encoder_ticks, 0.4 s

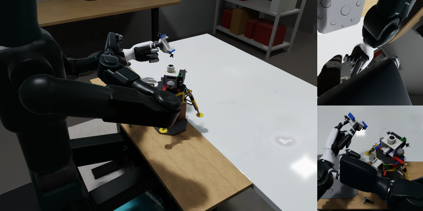R joints -68 -20 67 -39 -97 -4 49, 352 128 311, 64 62 -46, -30 75 58, 90, tips -21 18 211, -15 125 208, -28 67 143, -46 80 131, -69 90 130. L joints -34 28 -31 -15 -40 18 42, 536 93 310, 62 -68 39, 79 54 -30, 56, tips 3 53 219, -1 127 214, 16 74 153, 34 84 140, 58 94 142. Camera -34 -789 747, 42 69 -58, 85 -52 -1
1273,1821,2812,1599,945,2007,2610,90,-21,18,211,-15,125,208,-28,67,143,-46,80,131,-69,90,130,1658,2369,1701,1874,1589,2258,2522,56,3,53,219,-1,127,214,16,74,153,34,84,140,58,94,142

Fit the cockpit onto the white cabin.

1240,1852,2839,1641,827,1973,2641,96,-21,18,212,-15,125,208,-28,67,143,-46,80,131,-69,90,130,1782,2398,1690,1744,1531,2149,2615,9,3,53,219,-1,127,214,16,74,153,34,84,140,58,94,142
